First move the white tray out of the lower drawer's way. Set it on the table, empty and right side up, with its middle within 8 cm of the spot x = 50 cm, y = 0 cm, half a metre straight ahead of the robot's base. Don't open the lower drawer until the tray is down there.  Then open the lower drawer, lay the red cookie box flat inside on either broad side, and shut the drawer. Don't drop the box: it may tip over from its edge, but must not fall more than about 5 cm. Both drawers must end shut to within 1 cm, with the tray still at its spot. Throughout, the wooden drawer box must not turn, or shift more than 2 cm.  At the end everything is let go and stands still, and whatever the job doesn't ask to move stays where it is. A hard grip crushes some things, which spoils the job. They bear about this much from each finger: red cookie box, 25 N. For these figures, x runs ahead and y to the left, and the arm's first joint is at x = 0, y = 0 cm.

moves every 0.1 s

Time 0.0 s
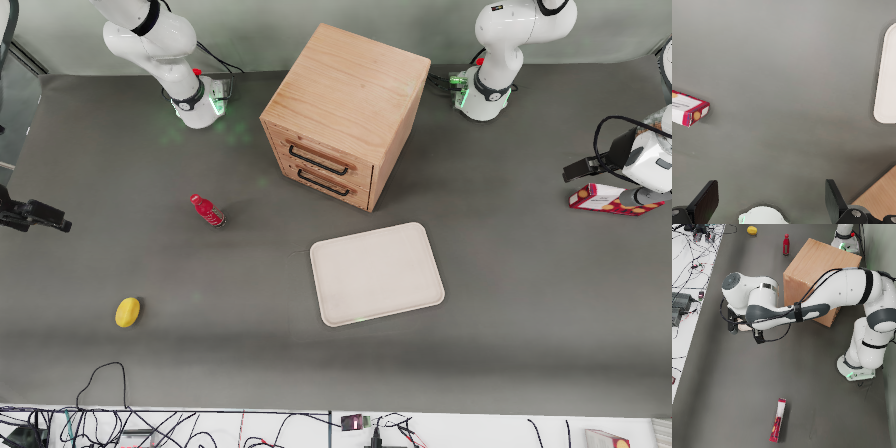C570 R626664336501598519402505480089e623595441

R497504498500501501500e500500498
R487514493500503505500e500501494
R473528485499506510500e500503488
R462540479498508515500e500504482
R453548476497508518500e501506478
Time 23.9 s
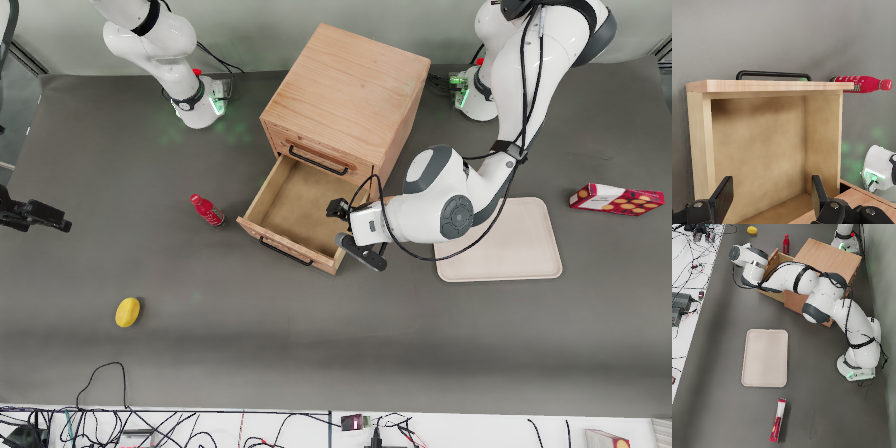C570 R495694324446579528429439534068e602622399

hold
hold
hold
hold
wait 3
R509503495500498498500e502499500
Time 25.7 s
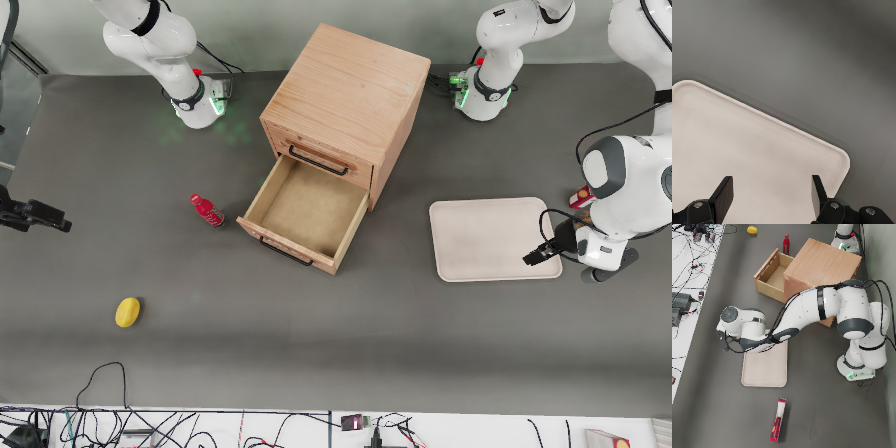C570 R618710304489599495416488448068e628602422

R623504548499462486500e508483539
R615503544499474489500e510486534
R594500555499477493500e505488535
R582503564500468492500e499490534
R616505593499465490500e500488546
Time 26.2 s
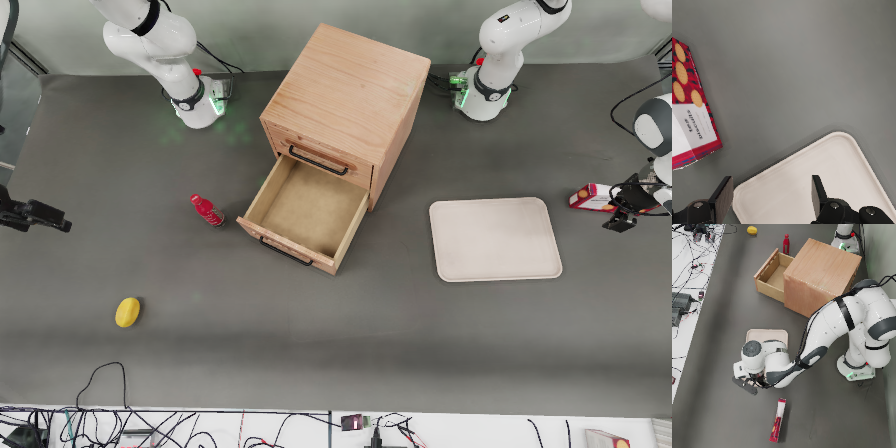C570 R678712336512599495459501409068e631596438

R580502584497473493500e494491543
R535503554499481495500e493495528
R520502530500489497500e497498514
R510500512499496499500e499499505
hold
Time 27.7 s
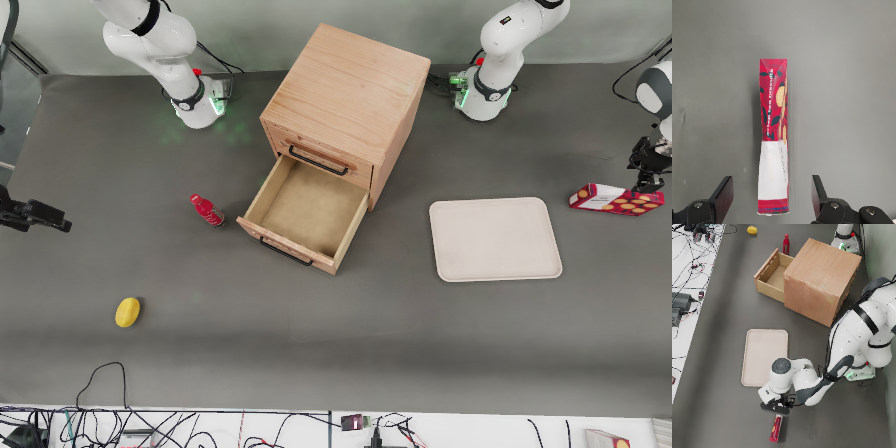C570 R697717357528596496484501401068e630594449

R514532498497500482500
R516533498496500482500
R516532499497499483500
R517530496498500488500
R517530493498500493500
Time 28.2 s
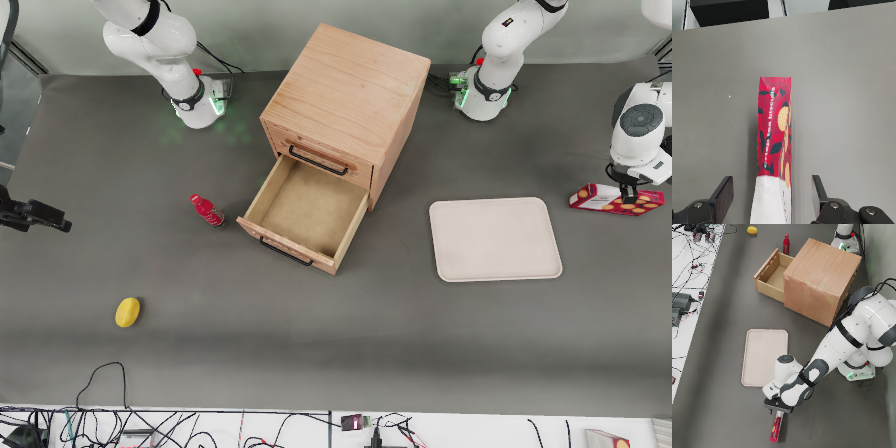C570 R705734357553585493485501401068e638597438

R516523496
R511516497
R507509497
R506510497
R503508498
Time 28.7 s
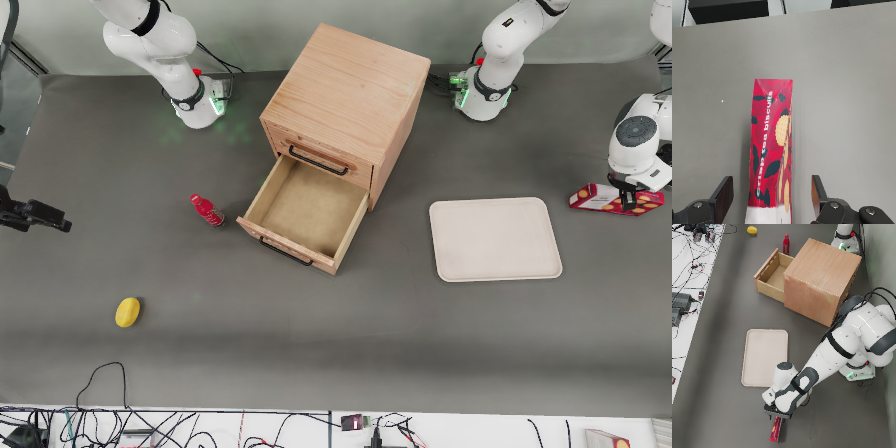C570 R710741356554584493486500401068e644600431

R501504498
R500500499500501500470
R499500499500501500470
R499500500500501500472
R499500500500501500482
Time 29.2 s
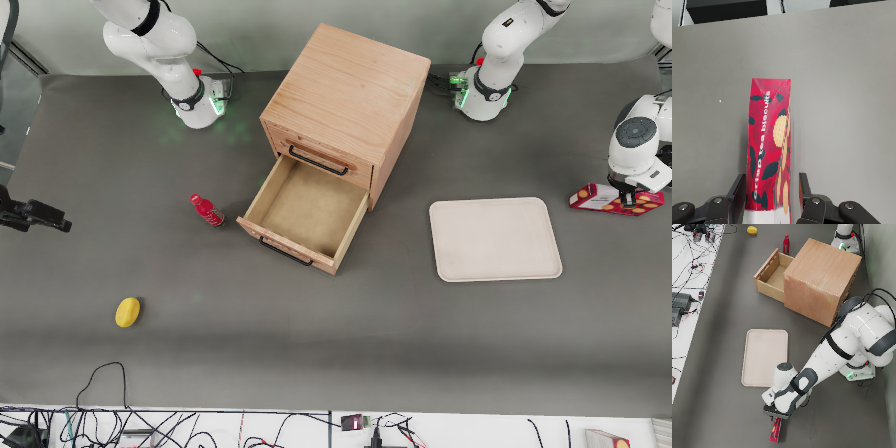C570 R710741356554584492485500401043e644601431

R499500500500500500491
hold
R500495500
R500489500
R500479500
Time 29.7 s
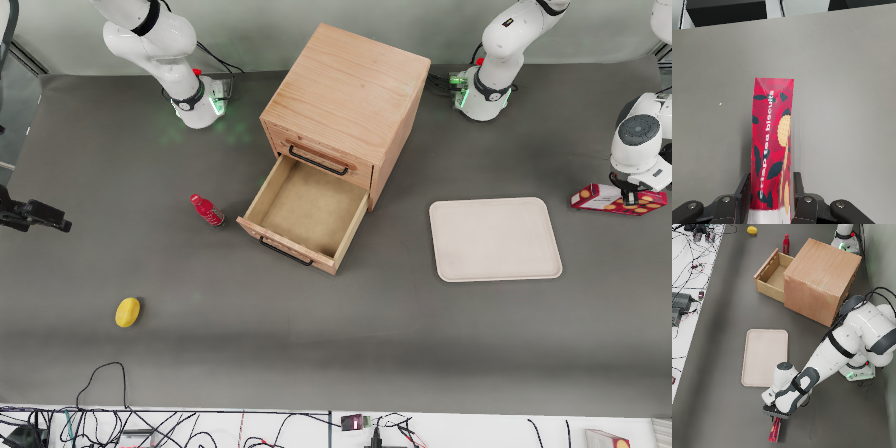C570 R710738356554584492485500401038e642600433

R499474501
R496466499
R492461496
R488458493
R485459491
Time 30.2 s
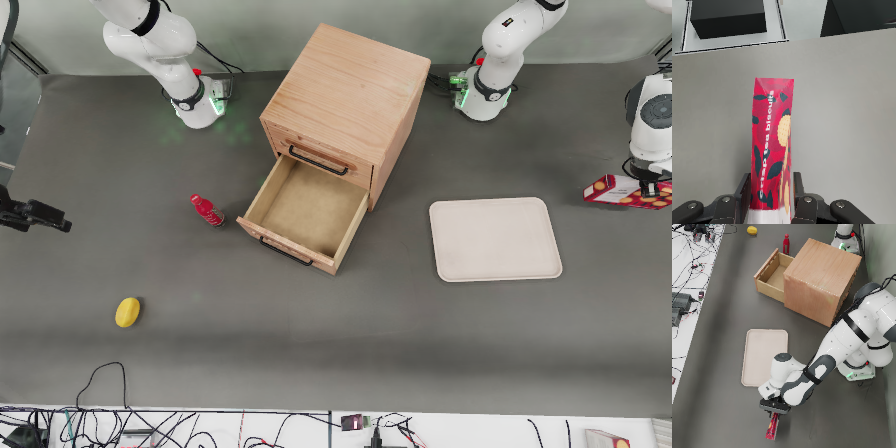C570 R707719353554584491485500401038e633595444

R485461490
R486460490
R492477494
R497494499
R501506501
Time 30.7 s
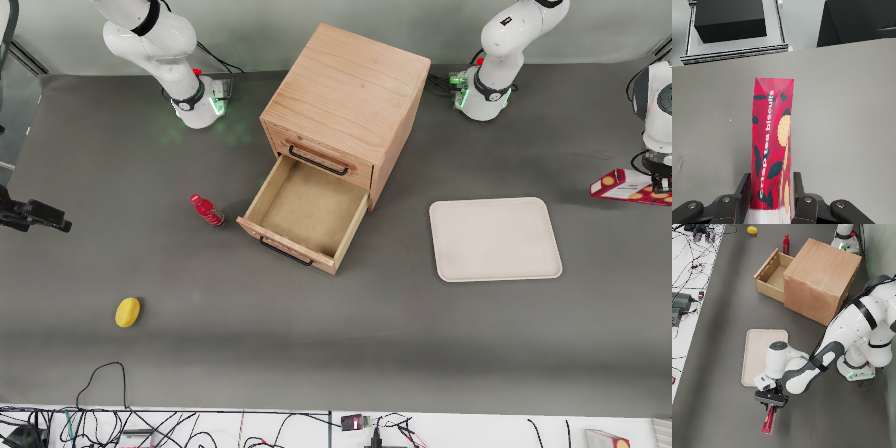C570 R702706350554584492485501401038e627593450

R501502499
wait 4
R499500499e500500500
R497501497501502501500e500500499
R495501495502504501500e500500498
R492502492503505502500e501500496
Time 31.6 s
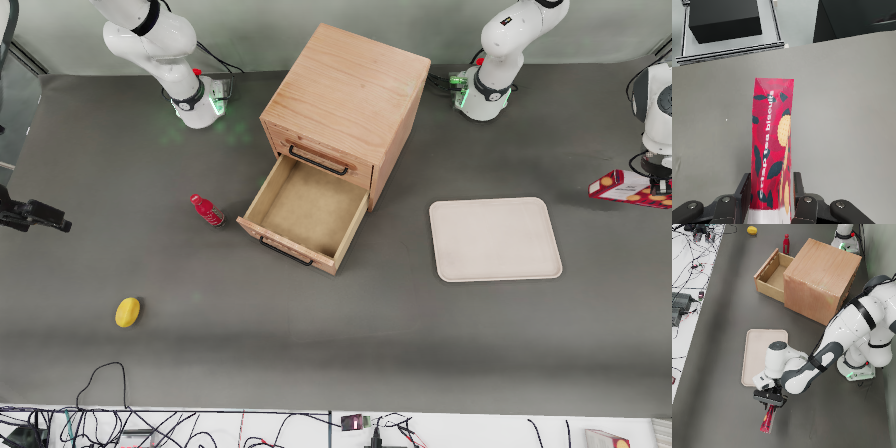C570 R701706349553584492482502402038e627593449

R489503490503507502500e501501495
R486503487504508502500e501501494
R483504485505510502500e501501493
R480504483505512503500e501501492
R477505482506513504500e501501492
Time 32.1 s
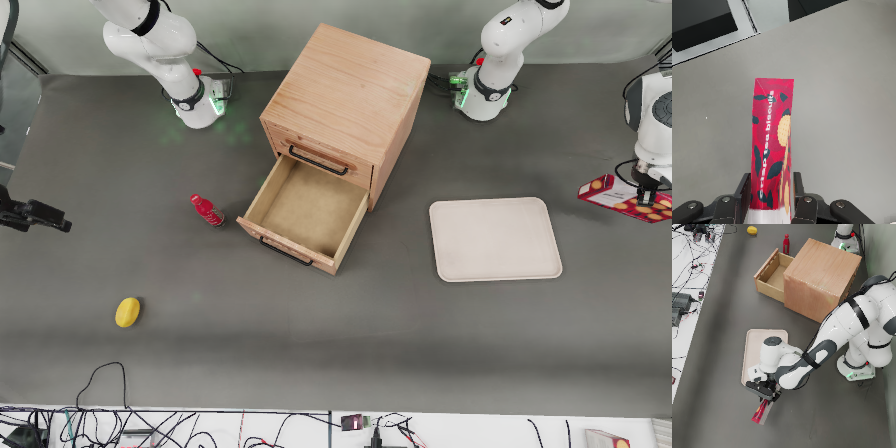C570 R692708341548587489462510408038e627594446

R475504481506514504500e501501492
R472505480506515504500e501502490
R469506479506517504500e501502490
R466506479507518505500e501502490
R464506478507519505500e501502489
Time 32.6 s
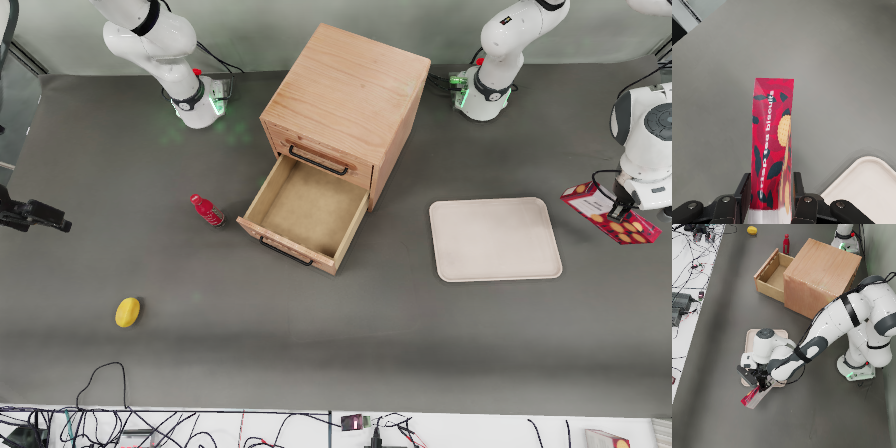C570 R677711331539591486436516424038e627595442

R460506478506520506500e501503489
R457506479506521506500e501503490
R455505479506523506500e501503489
R452505479505523506500e501503488
R450504480504523507500e501503489
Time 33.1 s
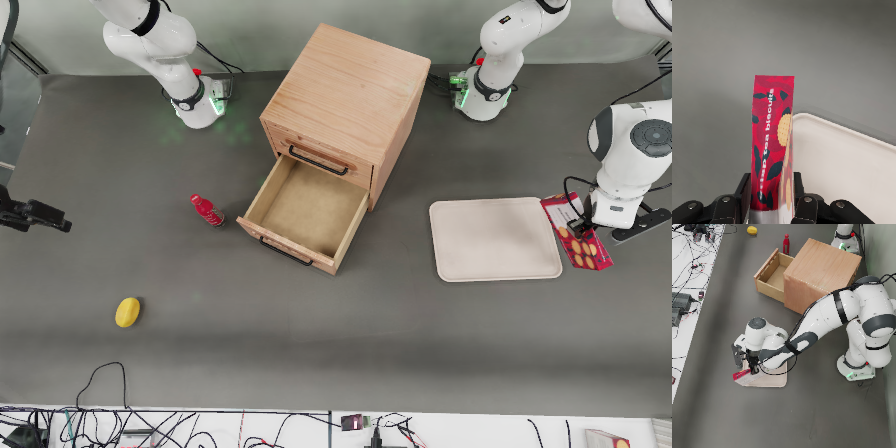C570 R651714318522596483408515464038e628596435

R448504483504524507500e502503490
R447502484503525507500e502504489
R446501485503525508500e502504489
R444500487502525508500e501504489
R442499488501525508500e502504489
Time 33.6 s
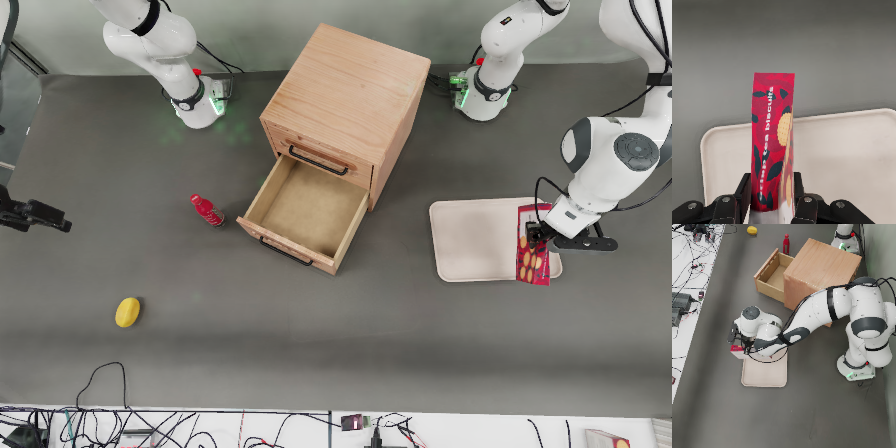C570 R621715311501598482401503512038e628598430

R442497490500525508500e501504491
R443495492499524509500e501504491
R444493494498524509500e501504491
R443492496498523509500e501504492
R445490497497522509500e502504492
